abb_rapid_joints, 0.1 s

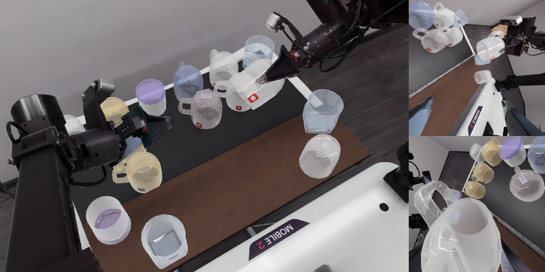R joints 9 82 55 -35 -53 1, 289 -125 241, 15 83 -54, 42 -55 -73, 78. L joints -3 76 51 -37 62 1, 269 136 271, 16 -90 -41, -44 -43 79, 88. Camera -78 235 785, 48 -28 -83, -50 -87 0
T_ROB_R: MoveAbsJ [9.1,82.4,55.0,-35.0,-52.5,0.7], vmax, fine, tool0;
T_ROB_R: g_MoveTo 78.2;
T_ROB_L: MoveAbsJ [-3.1,75.5,51.3,-36.7,62.1,1.4], vmax, fine, tool0;
T_ROB_L: g_MoveTo 87.7;

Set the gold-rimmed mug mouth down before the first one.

T_ROB_R: MoveAbsJ [9.2,86.9,61.7,-46.1,-45.6,-10.1], vmax, fine, tool0;
T_ROB_R: g_MoveTo 37.3;
T_ROB_L: MoveAbsJ [-0.3,77.4,55.4,-53.4,54.4,20.3], vmax, fine, tool0;
T_ROB_L: g_MoveTo 87.8;
